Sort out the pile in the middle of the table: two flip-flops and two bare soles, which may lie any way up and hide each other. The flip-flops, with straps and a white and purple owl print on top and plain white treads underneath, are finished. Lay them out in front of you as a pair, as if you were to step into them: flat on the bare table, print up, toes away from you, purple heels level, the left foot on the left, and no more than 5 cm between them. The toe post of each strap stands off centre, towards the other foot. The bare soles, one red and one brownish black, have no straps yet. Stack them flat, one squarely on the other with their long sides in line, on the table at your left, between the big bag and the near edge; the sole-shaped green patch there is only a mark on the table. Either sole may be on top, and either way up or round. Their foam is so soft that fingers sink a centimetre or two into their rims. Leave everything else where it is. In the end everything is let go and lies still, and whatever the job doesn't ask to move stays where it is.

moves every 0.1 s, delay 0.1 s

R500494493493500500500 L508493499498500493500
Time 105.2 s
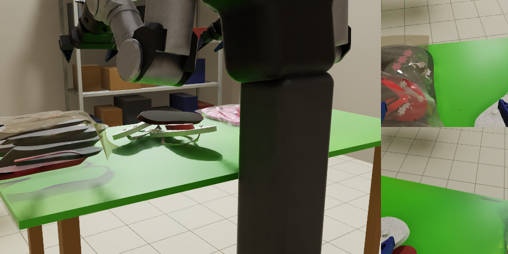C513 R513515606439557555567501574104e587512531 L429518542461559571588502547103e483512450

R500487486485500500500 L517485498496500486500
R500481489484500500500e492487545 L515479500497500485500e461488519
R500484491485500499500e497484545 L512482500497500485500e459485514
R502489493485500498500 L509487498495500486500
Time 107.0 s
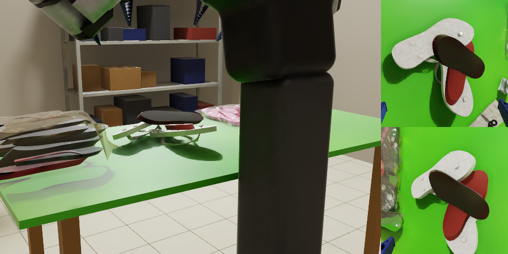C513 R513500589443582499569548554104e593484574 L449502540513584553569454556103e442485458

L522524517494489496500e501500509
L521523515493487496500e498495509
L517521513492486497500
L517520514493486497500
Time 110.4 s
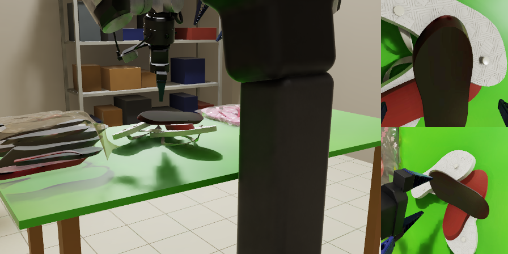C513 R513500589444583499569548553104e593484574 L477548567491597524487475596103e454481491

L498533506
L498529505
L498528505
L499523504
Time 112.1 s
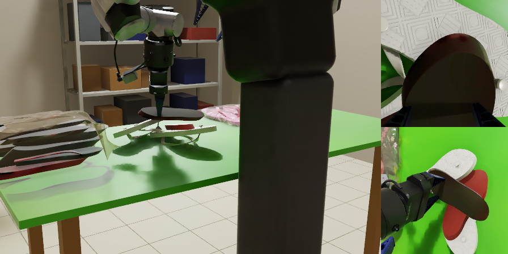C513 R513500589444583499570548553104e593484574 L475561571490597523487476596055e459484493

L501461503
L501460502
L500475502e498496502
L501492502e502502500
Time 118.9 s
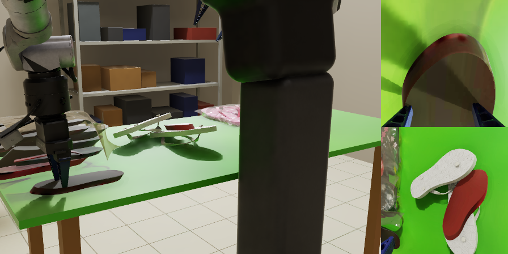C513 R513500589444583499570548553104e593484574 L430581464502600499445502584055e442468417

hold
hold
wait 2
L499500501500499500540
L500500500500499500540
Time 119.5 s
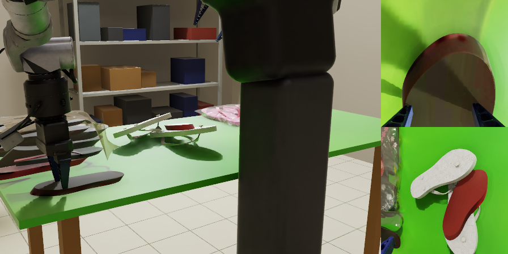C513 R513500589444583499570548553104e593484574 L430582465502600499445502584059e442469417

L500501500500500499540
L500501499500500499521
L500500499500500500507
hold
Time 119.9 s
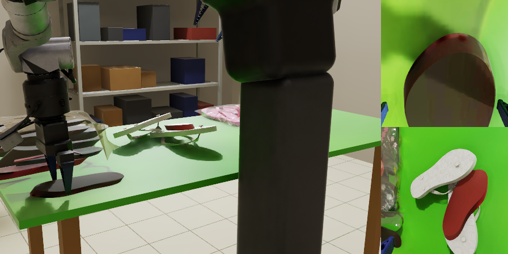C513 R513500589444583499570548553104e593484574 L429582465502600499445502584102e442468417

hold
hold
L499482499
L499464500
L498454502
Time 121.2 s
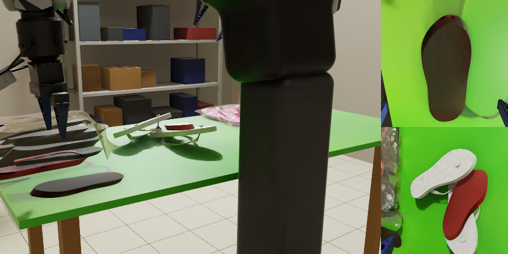C513 R513500589444583499570548553104e593484574 L429552465502600499445502583102e439440415

hold
L509495512500498500500
L516490524501495500500
L514491523502497500500
L513491522501496500500
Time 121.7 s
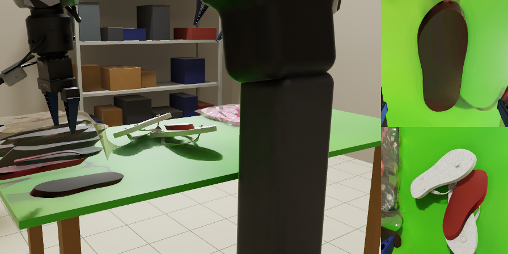C513 R513500589444583499570548553104e593484574 L433550470502600499441502581102e438443416

L517490527501493500500
L519488531502494500500
L512492519502497500500
L512492519502495501500
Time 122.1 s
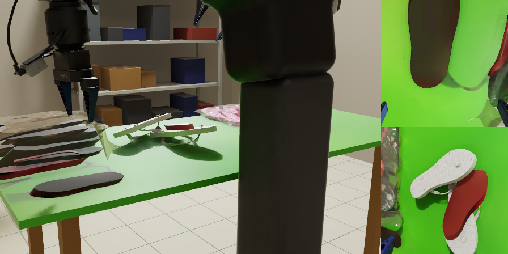C513 R513500589444583499570548553104e593484574 L439546480502600501434501576102e437450418

L516490525501492501500
L520488531502492500500
L512493520502495500500
L512494519502495500500
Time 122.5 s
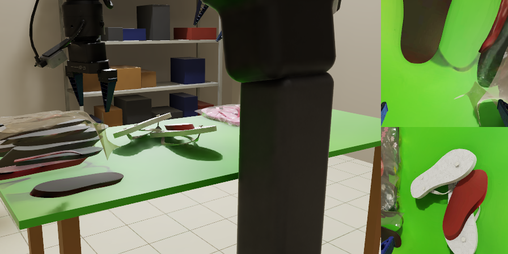C513 R513500589444583499570548553104e593484574 L445542489501600503426499568102e436457423

L516492524501491500500
L520490531502491500500e498529526
L512494520502495500500e500519517
L513495520502494499500
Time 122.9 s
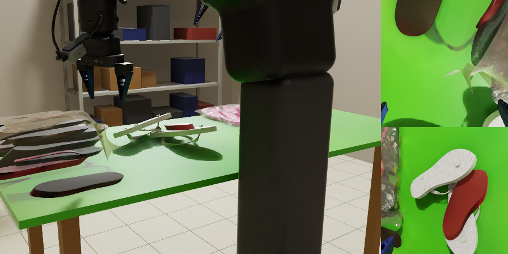C513 R513500589444583499570548553104e593484574 L451540498500600505419498559102e435465431

L516494526501490500500
L520494531502490500500
L512496519502494500500
L512498519501494500500
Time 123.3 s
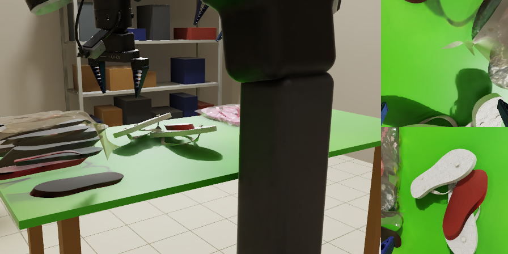C513 R513500589444583499570548553104e593484574 L457537508500600507412497547102e435472441

L516498526501490500500e498504531
L521498531502489499500e499501535
L511498518502494500500
L512500518501494500500
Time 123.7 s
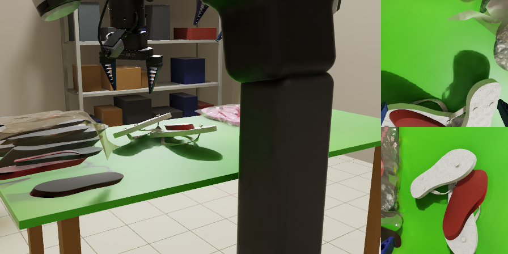C513 R513500589444583499570548553104e593484574 L464537518500600509406496535102e435475452

L516501526501490500500
L520501531502490499500e505502534
L511501518501494499500e499491520
L511502518501494500500
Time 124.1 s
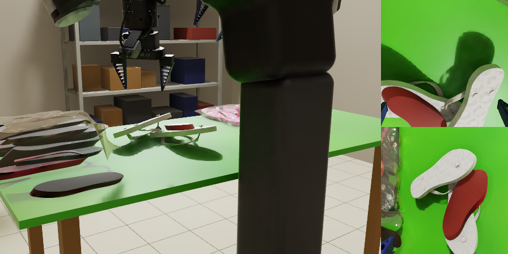C513 R513500589444583499570548553104e593484574 L470537528499599511403497523102e438477463

L515504525502490500500
L521505529502490499500
L511503517501494500500e504494520
L511503518501495500500e503491520
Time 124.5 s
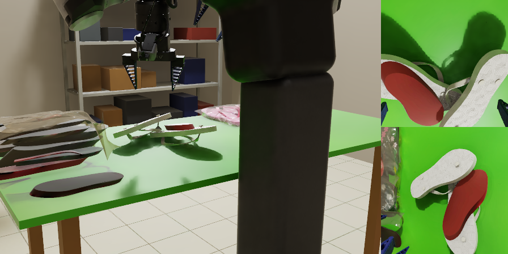C513 R513500589444583499570548553104e593484574 L477539537499599513401497510102e441479473

L513505525501492500500
L520506530501491499500
L511504518501494499500
L511503517501495499500
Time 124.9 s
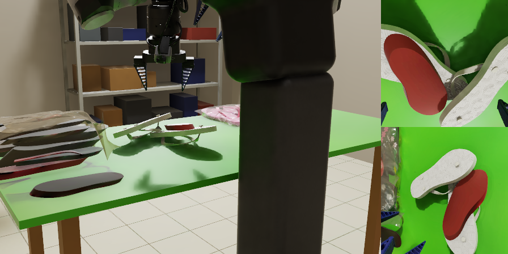C513 R513500589444583499570548553104e593484574 L483540547498599515400498500102e446478483

L515505525501492500500e515499524
L519505528501493500500e519499526
L510503518501496500500
L508503514500496499500
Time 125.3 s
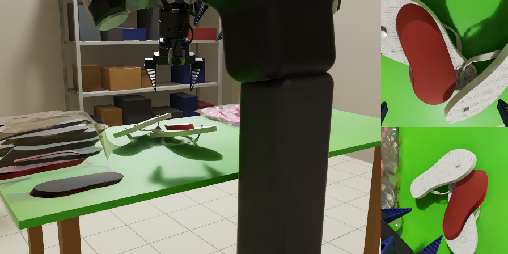C513 R513500589444583499570548553104e593484574 L489542556497599516400499491102e452479491

L508503515500496500500
L509502515
L507502512501498500500
L505502509
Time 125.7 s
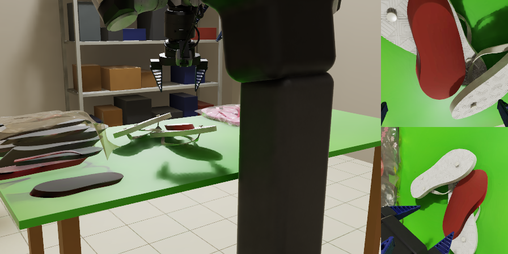C513 R513500589444583499570548553104e593484574 L493543561497599517401500486102e456479495

L504502507500498500500
L504501506
L503501506
L503501506500499500500
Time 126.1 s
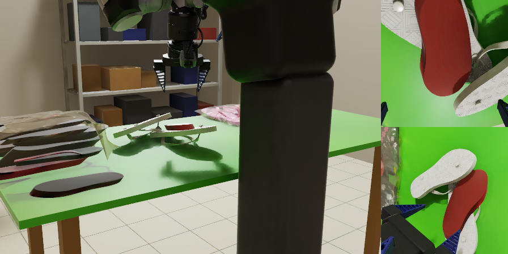C513 R513500589444583499570548553104e593484574 L494544564497599517401500484102e459479497

L503501505
L503500505501499500500
L501500504
hold
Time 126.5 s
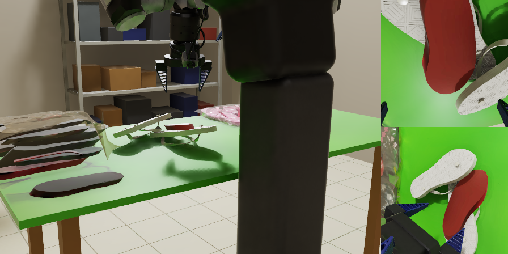C513 R513500589444583499570548553104e593484574 L496544566497598517401500483102e460479498

hold
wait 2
L498515502
L496529504500499499500
L495532501
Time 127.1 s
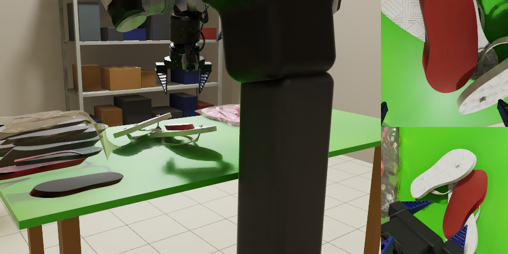C513 R513500589444583499570548553104e593484574 L495548568497598518401500483102e461480498

L496532503
L497535504499499499500
L496534502e512514496
L496530502e512512498
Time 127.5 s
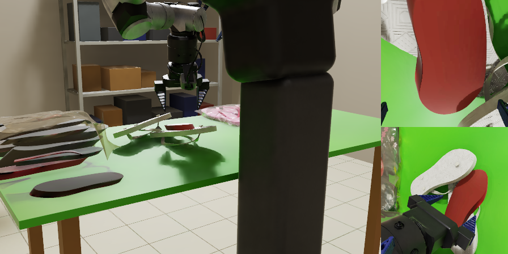C513 R513500589444583499570548553104e593484574 L494561570498598518402501482102e465485497

L499528502
L499523501
L499518500
L499509500499500500460
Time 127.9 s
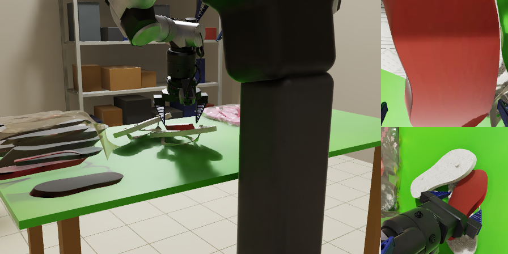C513 R513500589444583499570548553104e593484574 L493571571498598518402502482102e469488497

L499503499499500500460
L500501499500500500460
L501500500500500500460
L501500499500500499468
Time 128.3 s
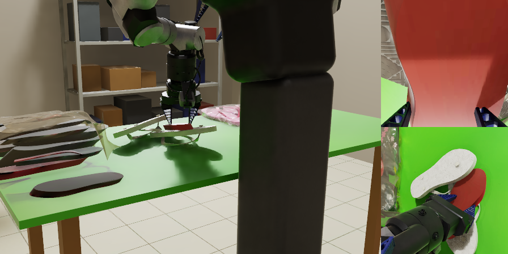C513 R513500589444583499570548553104e593484574 L493573571498599517402501482054e470488498

L500500499500500499476
L499500500500500500476
L499500500500500500476
L506493495
L513486490
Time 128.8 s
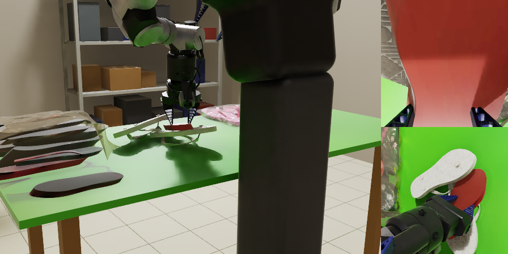C513 R513500589444583499570548553104e593484574 L494572571498599517402502481051e469488497

L514474487
L511465486
L506457490
L502454493
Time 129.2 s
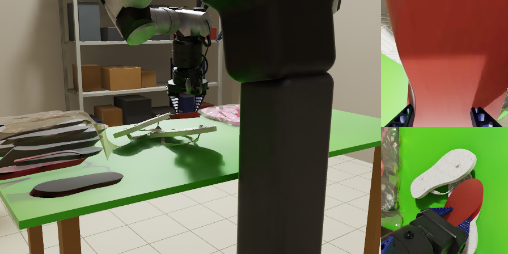C513 R513500589444583499570548553104e593484574 L498561565498599516402502481051e466487496

L499472498
L500491501e500502499
Le502504498
hold
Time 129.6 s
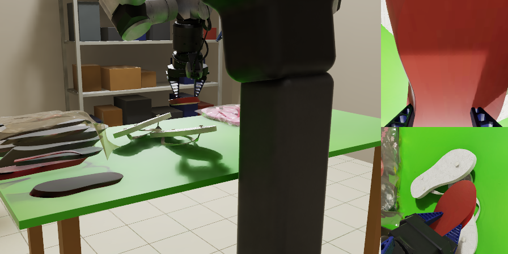C513 R513500589444583499570548553104e593484574 L498551564498598517402502482051e463485496

hold
hold
L492499486500502500490
L484498474500505499490
L485499479500503500490
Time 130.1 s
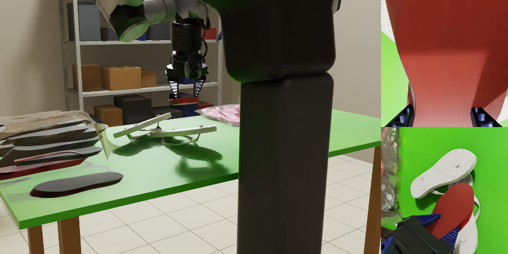C513 R513500589444583499570548553104e593484574 L497551560499598517401502484051e461486493

L488498480501504500490
L484498474501506499490
L480499469500507499490e479503465
L490498482500504499490e489503480
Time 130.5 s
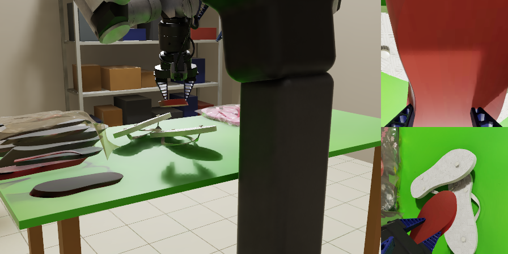C513 R513500589444583499570548553104e593484574 L490551550501598518400503492051e452486483

L489498482500504499490
L483497475501507499490
L479498469501508500490
L490499482501505500490
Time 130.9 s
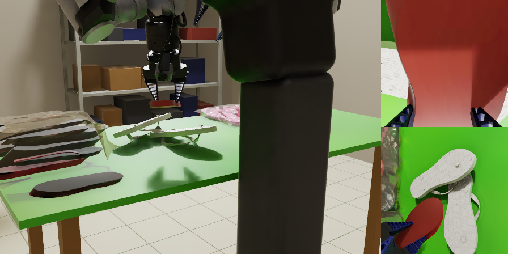C513 R513500589444583499570548553104e593484574 L484550541504598518400504501051e445485472

L490499483501505499490
L485498475501509499490
L479498469501509499490
L489498482501505499490
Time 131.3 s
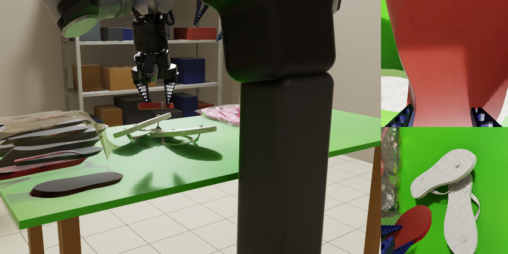C513 R513500589444583499570548553104e593484574 L478549531507598519401505513051e440482460

L488499482501505500490e496495474
L485497475502509499490e494489464
L479498469501509499490
L480498470502510499490
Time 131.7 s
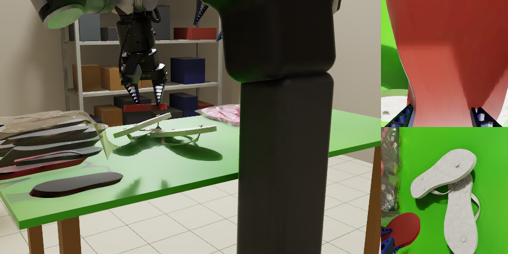C513 R513500589444583499570548553104e593484574 L472548522511597520403506524051e437476446

L480498469502510499490
L480498469502510500490
L488499482501505500490
L489499481501505500490
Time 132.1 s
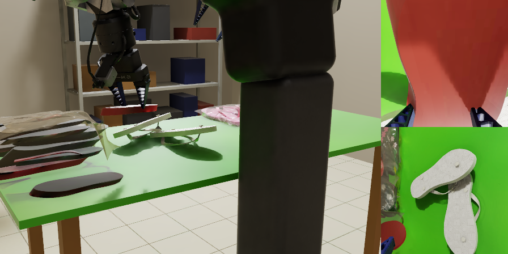C513 R513500589444583499570548553104e593484574 L465547510515597521408506538051e434464431

L484498475502509499490
L478498468501510500490
L485499482501505500490e504483484
L486500481501504500490e505483486
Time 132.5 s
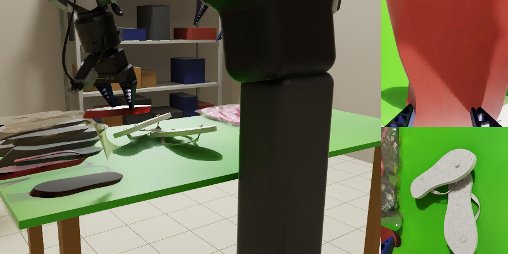C513 R513500589444583499570548553104e593484574 L459546500518596521414505550051e435453423

L484500474502508499490
L477501468502508500490
L486501482501504500490
L486503480500504501490
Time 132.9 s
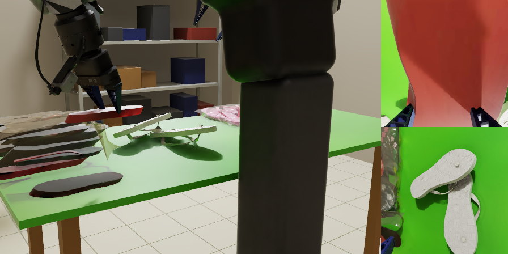C513 R513500589444583499570548553104e593484574 L454546491522595523420505559051e437443418

L483504475502508500490
L477507468502507500490
L479513471502507500490
L481520472501506501490
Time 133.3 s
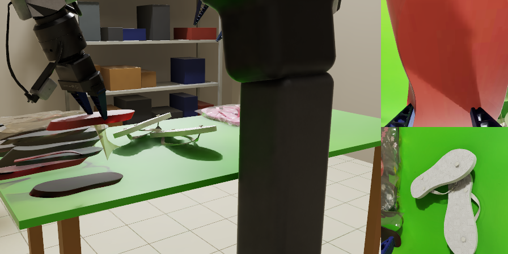C513 R513500589444583499570548553104e593484574 L447548481526594523428503569051e438438416

L483522475502506500490
L489528484502506499490
L493534492502505500490
L497532497502504500490
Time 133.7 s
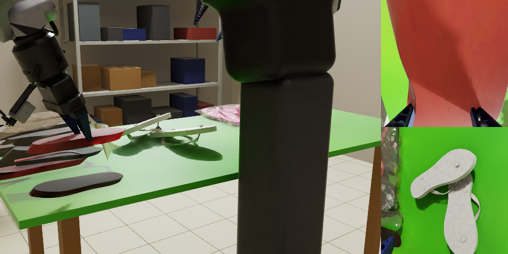C513 R513500589444583499570548553104e593484574 L442559473528593524435500576051e439446414

L497519498
L497516500500501500490
L497517500
L499517499500501500490
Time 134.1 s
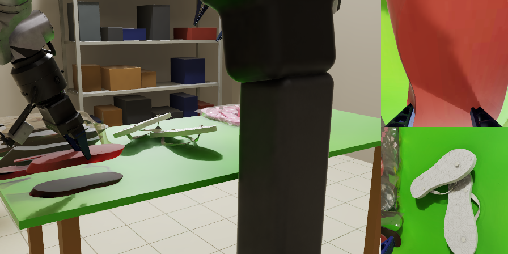C513 R513500589444583499570548553104e593484574 L442568472529593524438499579051e441456414

L499513500
L499510500
L499508500
L499507500e504510499
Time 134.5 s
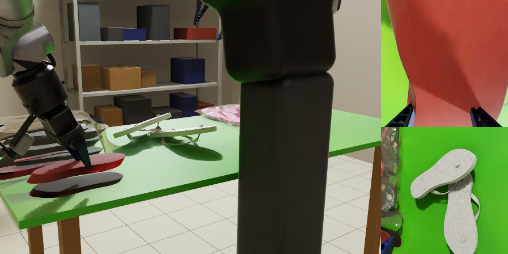C513 R513500589444583499570548553104e593484574 L442573472529593524439499579051e441461414

L499506500501501500490e504509499
L499506500
L499506498
L499506499
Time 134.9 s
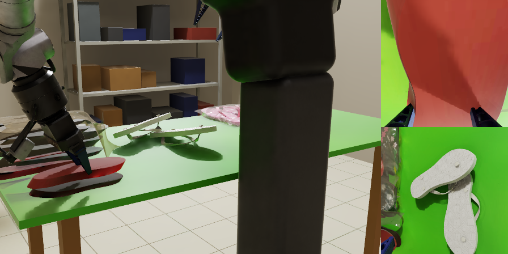C513 R513500589444583499570548553104e593484574 L442576472530592524440499580051e443465414

L498503500
hold
hold
hold
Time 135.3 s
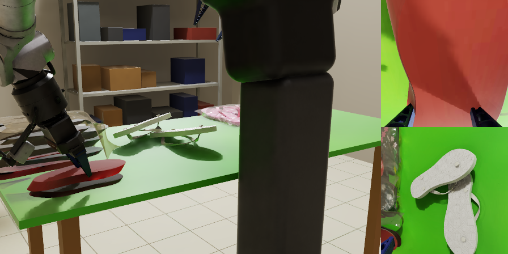C513 R513500589444583499570548553104e593484574 L442577472530592524439498580051e443466414

L499501500500500500540
L499501500500500500540
L500500500500500500540
L500500500500500500525
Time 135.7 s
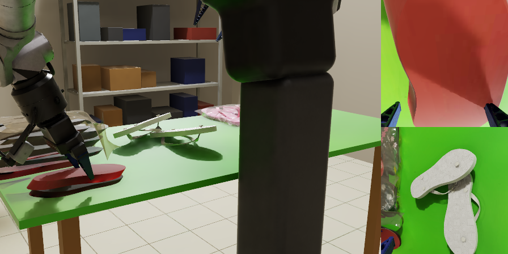C513 R513500589444583499570548553104e593484574 L441577472529592524440498580085e443466415

L500500500500500500511
hold
hold
hold
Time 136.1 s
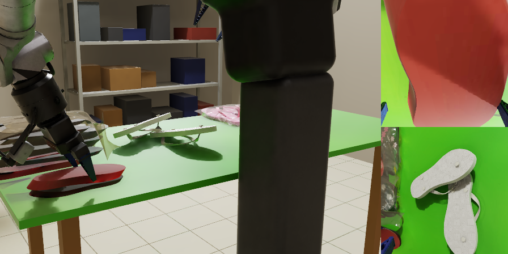C513 R513500589444583499570548553104e593484574 L441577472529592524440498580102e443464414

hold
L496483496
L491466493
L486457490
L488455488
L487454488
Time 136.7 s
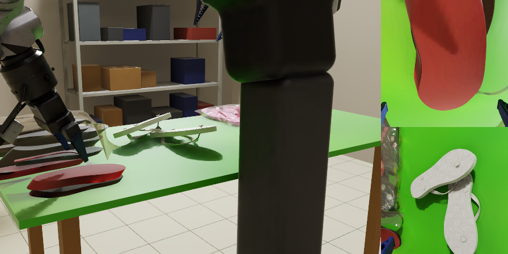C513 R513500589444583499570548553104e593484574 L437563469530592525439498579102e441453413

L487455488
L493474492
L498494496
L502501499
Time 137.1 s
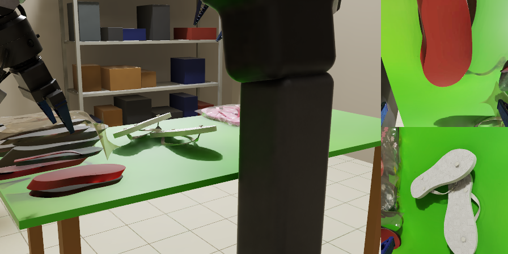C513 R513500589444583499570548553104e593484574 L433549466529592524440498580102e440437413

hold
hold
hold
L503494513502506501500
L506488527504512502500
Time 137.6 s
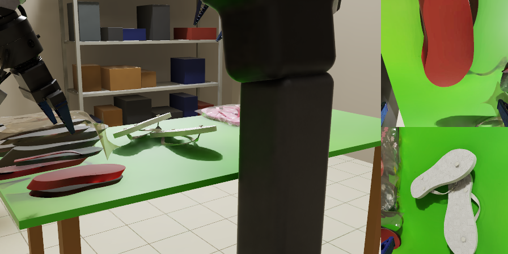C513 R513500589444583499570548553104e593484574 L434549466530593524441498581102e440437414

L504490523504509502500
L504490522505510503500
L505488527506515504500
L506485532508517504500
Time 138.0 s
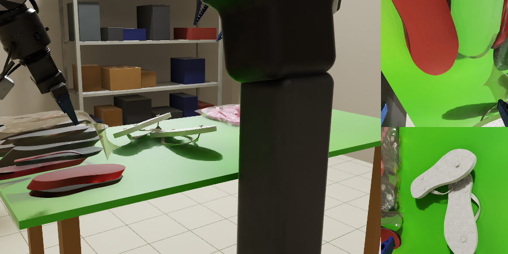C513 R513500589444583499570548553104e593484574 L435545476530592524455491589102e439439415

L505486530508517504500
L505488527507517504500
L505489526507518504500
L505490525508518504500
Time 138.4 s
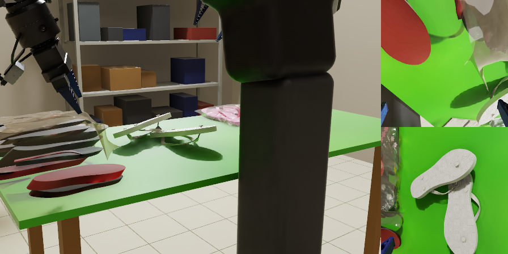C513 R513500589444583499570548553104e593484574 L438539487531591526480479596102e438444417

L504490525508517504500
L504492523507516505500
L504493524507516505500
L505494523508517504500
